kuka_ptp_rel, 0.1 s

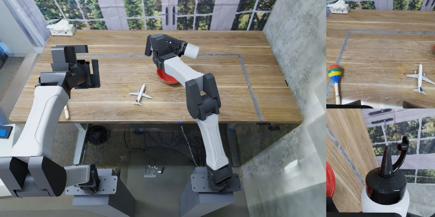R joints 25 132 112 -7 47 -65, 591 -142 206, 86 -41 -30, 24 -21 95, 58. L joints 1 71 72 -40 0 -1, 339 252 247, 77 1 -64, 2 -100 1, 73. Camera -169 -23 835, 54 -2 -84, -2 -100 1

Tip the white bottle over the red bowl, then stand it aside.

R: PTP_REL {A1 -0.65, A2 -1.74, A3 -2.46, A4 1.43, A5 -1.34, A6 4.29}
R: GRIP(17.8)
